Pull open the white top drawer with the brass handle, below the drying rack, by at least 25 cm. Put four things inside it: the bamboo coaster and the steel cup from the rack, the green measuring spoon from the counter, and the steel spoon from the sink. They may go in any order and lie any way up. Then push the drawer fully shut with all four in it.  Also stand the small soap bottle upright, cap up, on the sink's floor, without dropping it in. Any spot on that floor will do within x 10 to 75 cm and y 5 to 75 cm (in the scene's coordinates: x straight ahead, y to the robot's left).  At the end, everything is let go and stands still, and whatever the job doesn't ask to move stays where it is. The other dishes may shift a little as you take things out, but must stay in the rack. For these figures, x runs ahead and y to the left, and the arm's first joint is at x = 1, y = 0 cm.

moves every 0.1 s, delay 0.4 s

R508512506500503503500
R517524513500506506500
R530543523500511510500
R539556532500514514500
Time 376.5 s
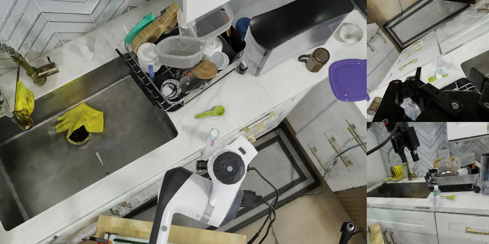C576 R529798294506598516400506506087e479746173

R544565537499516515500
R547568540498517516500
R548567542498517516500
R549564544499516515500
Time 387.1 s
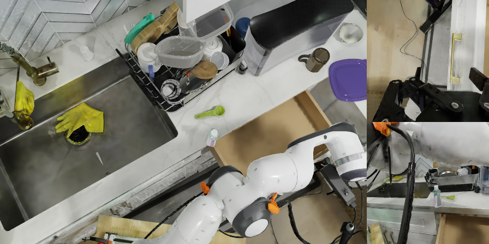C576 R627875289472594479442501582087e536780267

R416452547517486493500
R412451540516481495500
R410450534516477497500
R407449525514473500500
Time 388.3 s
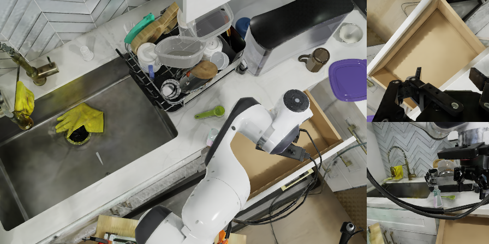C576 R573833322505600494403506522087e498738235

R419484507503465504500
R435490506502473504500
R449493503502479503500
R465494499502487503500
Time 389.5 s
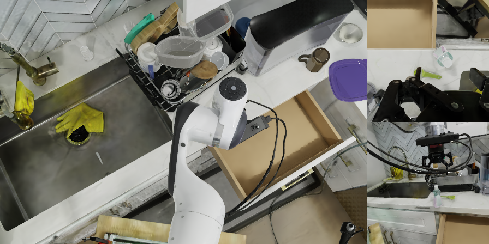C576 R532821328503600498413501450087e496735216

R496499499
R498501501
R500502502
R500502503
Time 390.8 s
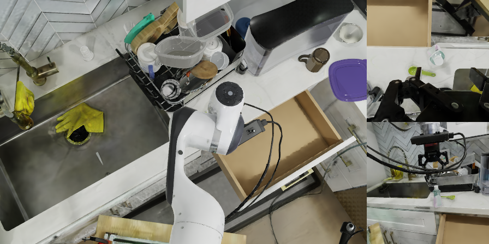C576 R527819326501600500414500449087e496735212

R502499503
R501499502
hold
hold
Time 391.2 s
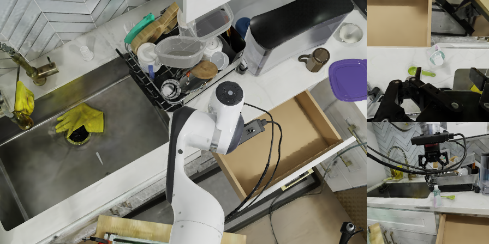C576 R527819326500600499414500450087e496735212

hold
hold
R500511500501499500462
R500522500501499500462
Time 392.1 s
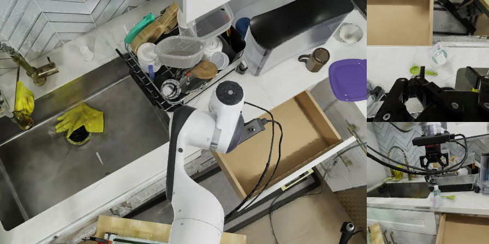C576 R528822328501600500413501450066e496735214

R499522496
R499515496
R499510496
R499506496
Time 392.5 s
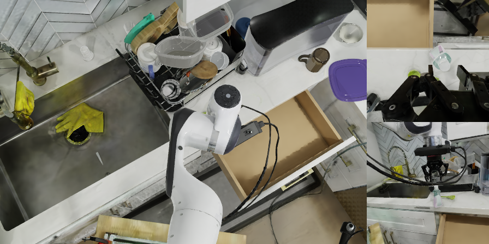C576 R528830328501600499413501450050e495735217

R499504496
R499504495
R499504495
R499503496
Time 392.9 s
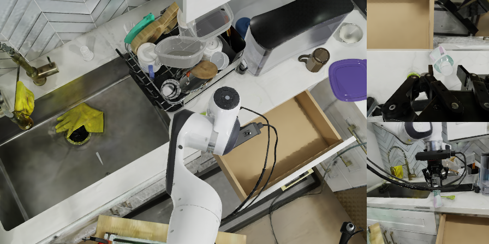C576 R528834328501600499413501451049e495735218

R498501497
R497499498
R496498499
R496498499
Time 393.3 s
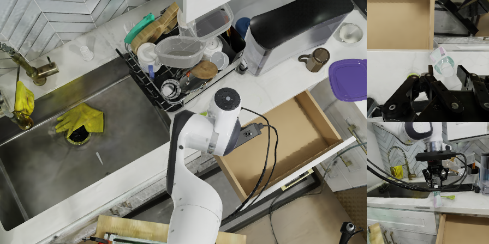C576 R529835327501600499413500450049e495735218

R498498499
hold
hold
hold
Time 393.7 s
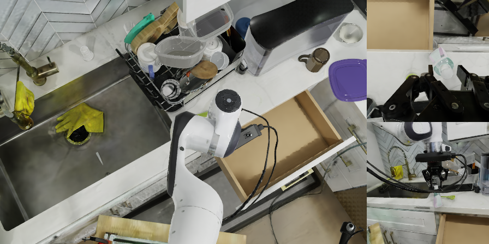C576 R528836327500600500414500449049e495735217

hold
hold
R501503500500500499460
R500505499500500499460
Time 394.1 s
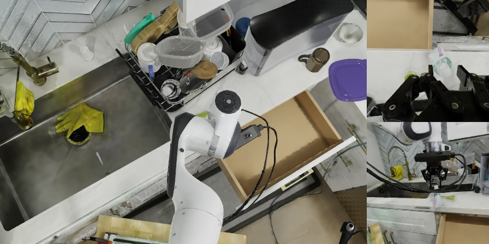C576 R528835327500600500414500449049e496735216

R500505500500500499460
R501503500500500499462
R500487500500500499471
R498472500499500499477
R478466498499500499477
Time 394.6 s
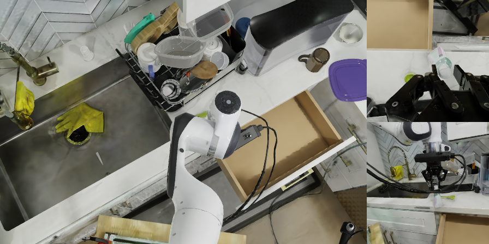C576 R527836326499600500414500449033e496735216

R459463495499500499477
R439471493
R428480490
R424490487498501498490
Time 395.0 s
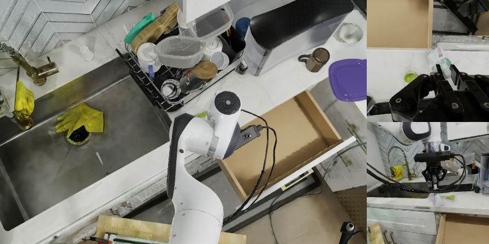C576 R526834327499600501414500449023e496735215

R424496485497501498490
R425502489498502498490
R425506493498502499490
R427514503
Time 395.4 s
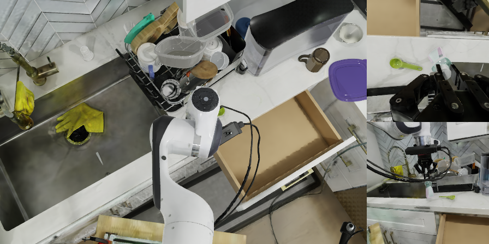C576 R508826327499600502415500448023e495736209

R429521512
R435532524
R440541533
R445548540498502499490
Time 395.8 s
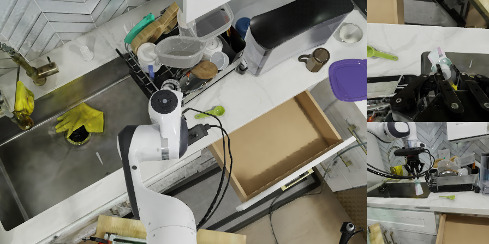C576 R484827324500600501415500447023e494735208

R447550546498502499490
R447550550498502499490
R447550552498502499490
R448551553498502499490
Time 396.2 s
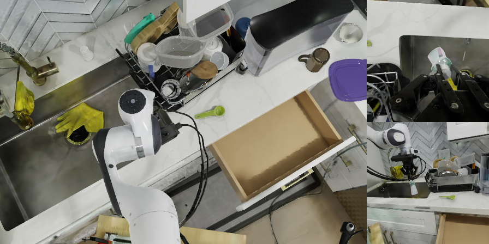C576 R464835329499600502415500447023e489735216

R450552553498502499490
R455554554498502499490
R459556554
R464558554
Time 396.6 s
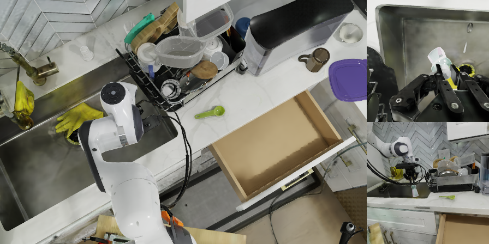C576 R447851341500600502415501448023e480738235

R467559554
R471559551
R473559549
R479556537
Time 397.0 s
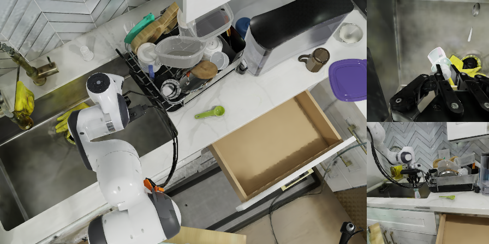C576 R437864352501600502415502448023e471744251

R484554527
R489545517
R492536511498502502490
R493526508498502502490
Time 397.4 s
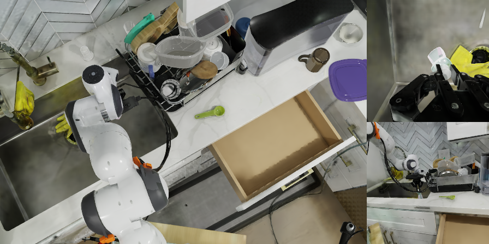C576 R431880364502600502415502448023e464756265

R494521506498502502490
R494514505499502502490
R494511504499501502490
R494508503498502502490
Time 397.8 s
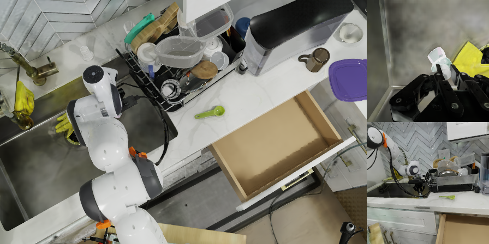C576 R429892368502600501415503448023e461764273

R495507503498502502490
R495507503498502502490
R495507503498502502490
R496507502
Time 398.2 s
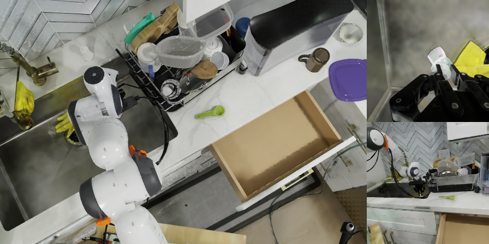C576 R429895369502600501415503448023e460766274

R498505501
R499502500
R500501498
R500501497
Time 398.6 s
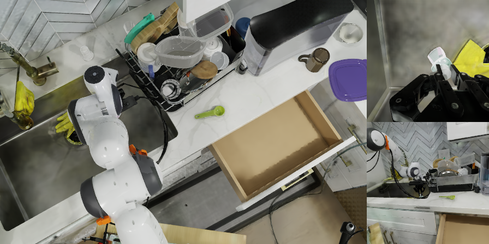C576 R428896370501600501414502449023e460766275

R500501497
R500501497
R500501497
R500501497
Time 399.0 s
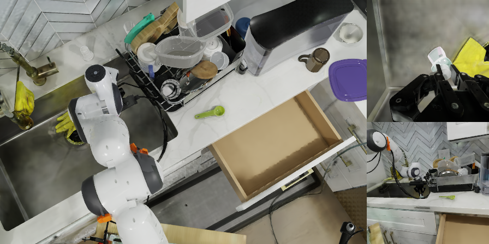C576 R427896371500600501414501449023e461768276

R501501498
R501501498
R501501498
R501500498500499500533
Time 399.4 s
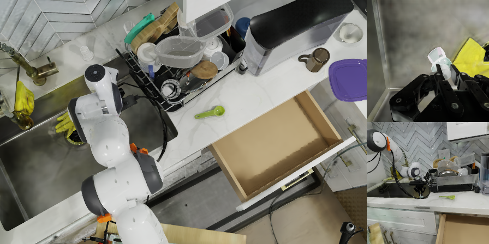C576 R427897370500600500414500449023e461768276

R500499498500499500533
R500487498500499500533
R500473500500500500526
R498463489500500500517
R495456477500500499509
R490464457
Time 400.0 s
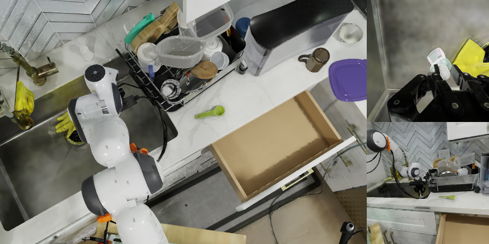C576 R427897370501600499414500449034e461767276

R487476439499501498500
R487491428
R489501426499501497500
R491513432
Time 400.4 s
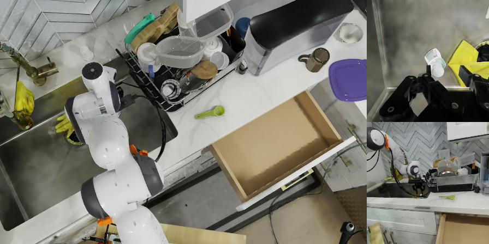C576 R425891367501600497414499449056e461764273

R493522439502500498500
R494530445502500498500
R494534449502500498500
R493533457503500498500
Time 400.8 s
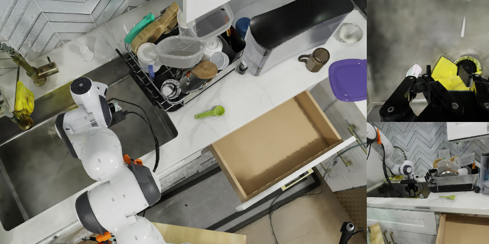C576 R419891347502600492413498451056e460757266

R492533463504500498500
R494526474504499499500
R495520482504499499500
R499509494505499500500
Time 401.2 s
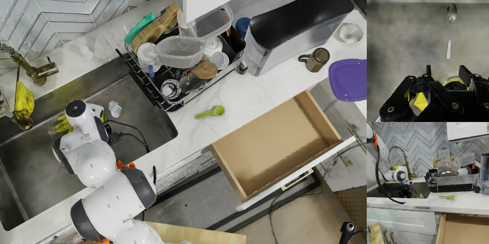C576 R415901329504599488413498452056e457756263

R501502502505499500500
R502497506505499501500
R502495507505499501500
R502495507505499501500
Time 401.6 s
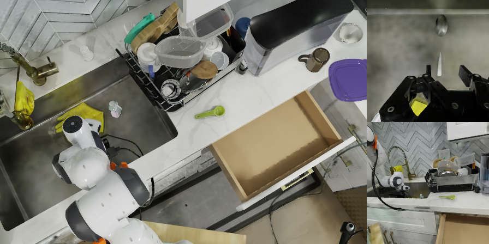C576 R412911318506599486412499452056e453758263

R502495506505499500500
R503496504504499500500
R503496502
R503495501
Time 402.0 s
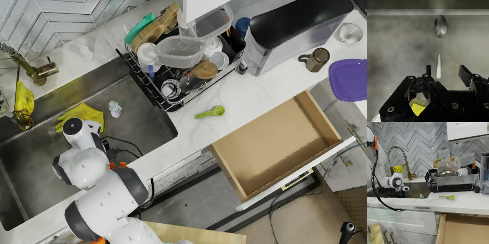C576 R412912318506599487412499452056e453759263

R503495500
R502496500
R502498500
hold
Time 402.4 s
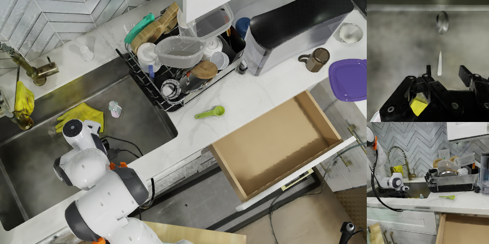C576 R412912319505599490413500452056e453758263

hold
hold
hold
hold
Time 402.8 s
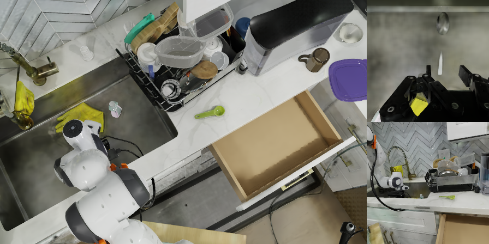C576 R413910319505599491413500452056e454757262

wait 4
R499514499500500500468
R499527497501499500468
R498536496501499501470
R498540495501499501479
R497534497501500501489
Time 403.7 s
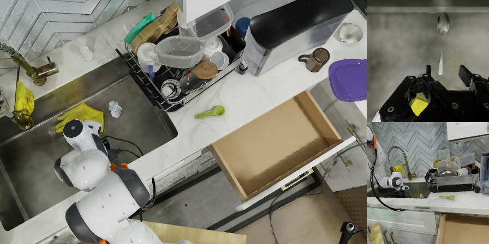C576 R413910319505599491412500452055e454758263

R495526499
R494519501
R493515503
R492511504
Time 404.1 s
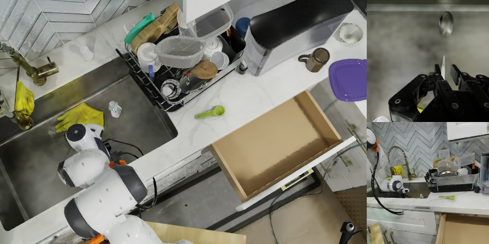C576 R414920317505600492413501451023e451762266

R492508504
R492506504
R493505504
R493505504
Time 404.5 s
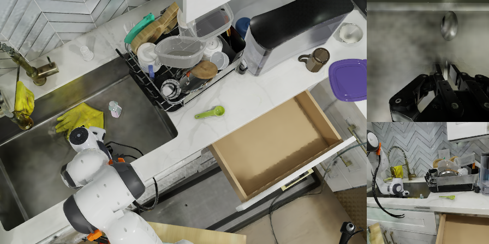C576 R414923316505600492413501451024e450765268

R493505503
R494505502
R495504501
R497503501
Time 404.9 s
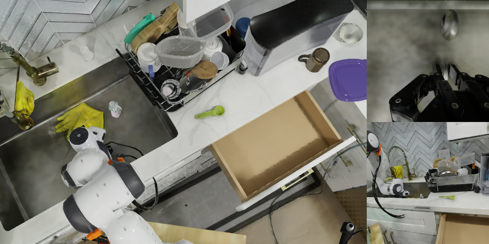C576 R414924317505600492413501451024e450765268

hold
hold
hold
hold
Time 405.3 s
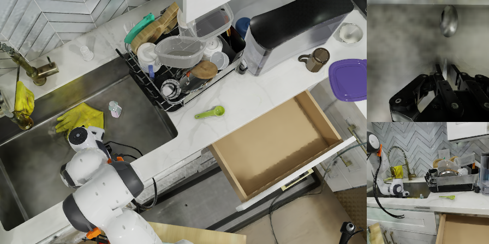C576 R413925317505600493413500451024e449766269

R500501499500500500476
R500502499500500500476
R501501499500500500478
R502498498500500500487
R502498499500500500493
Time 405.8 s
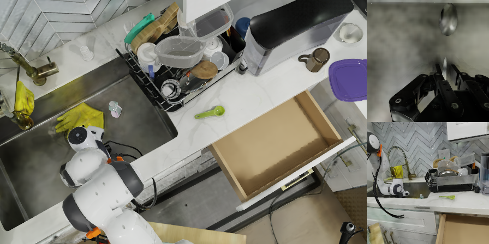C576 R412925318505600493413500451023e449766269

R502498498500500500493
R502498498500500500493
R502498498
R502498498
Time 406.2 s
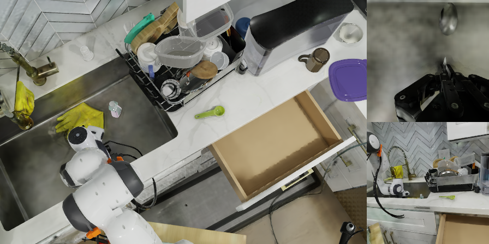C576 R412925318505600493413500451006e449766269

R502498498
R502498498
R502498498
R502498498
R502498498
R502498498
R500487502
R498475505
R497459509
R498445511
R503432512
R507423513
R512419513
R515418512
R520418510500499500493
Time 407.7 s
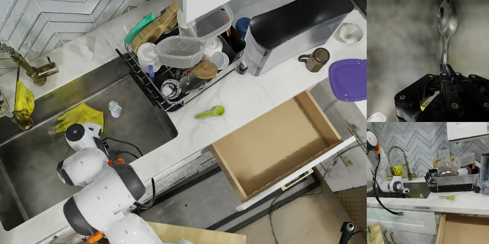C576 R410915321503600494413500451006e452760265

R524419509502499500493
R531419506504499501493
R537419503506500502493
R544420499507501503493
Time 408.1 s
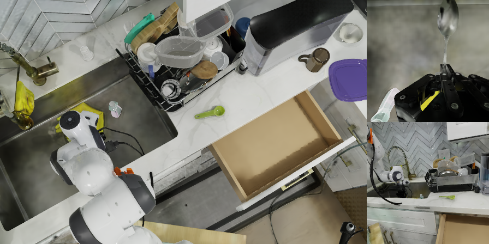C576 R412895326503600494412500453006e459751257

R550421496508502503493
R563433489506505502493
R573444483505508502493
R583463477503510501493
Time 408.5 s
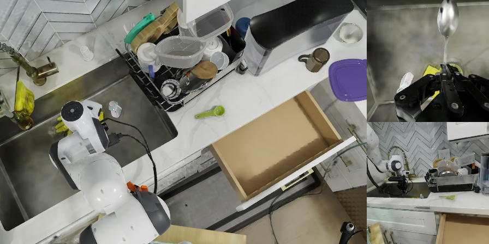C576 R418873331500600500410500456006e469742245

R588476473501512500493
R589485470500512499493
R588488470499513499493
R586488471499513500493
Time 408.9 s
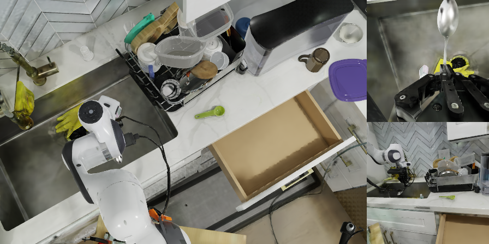C576 R436854331497600508407500464006e480736229

R586487472500513500493
R586487474500513500493
R586487475500514500493
R586490480499515500493
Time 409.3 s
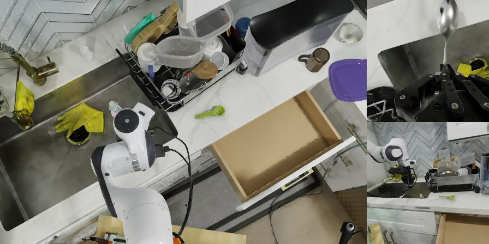C576 R463851325499600509402500480006e489735215

R586492485499516500493
R586496493499518500493
R587499500499519500493
R588502511499521500493
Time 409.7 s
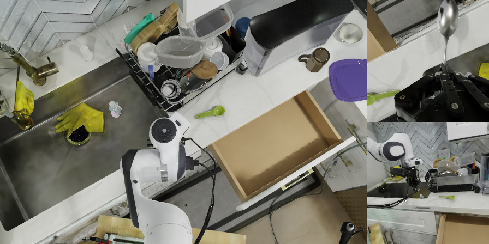C576 R489849319500600510400500497006e492736204

R590505521499522499493
R592509529498524498493
R591513534498525499493
R591515537498526499493
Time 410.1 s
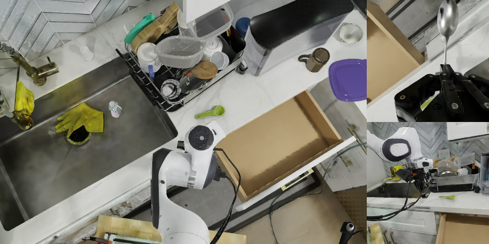C576 R517849315501600510402498522006e493736204

R591516538498527499493
R591519538498527499493
R590521538498526499493
R582534536498523499493
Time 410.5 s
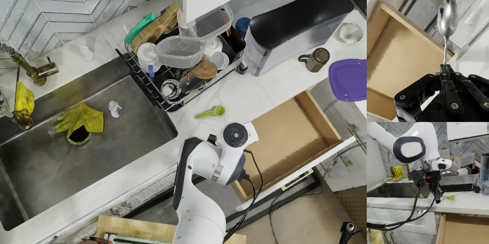C576 R540852319503599510409499543006e494735215

R574545534498519499493
R557559530498513499493
R543569526499508499493
R529573523499503499493
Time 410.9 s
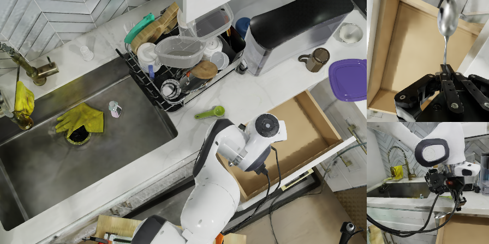C576 R564857325505600508425499566006e497739236

R520574521
R515573519
R514572519
R513566517502498500493
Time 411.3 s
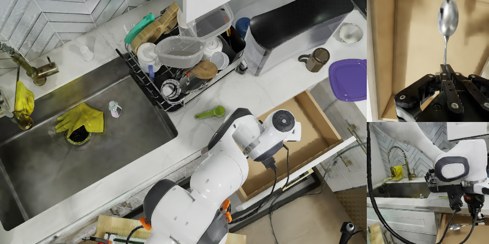C576 R579874330507600505437501577006e502748256

R513561517502498501493
R512547516502498501493
R511535516503497501493
R509524516503497500493
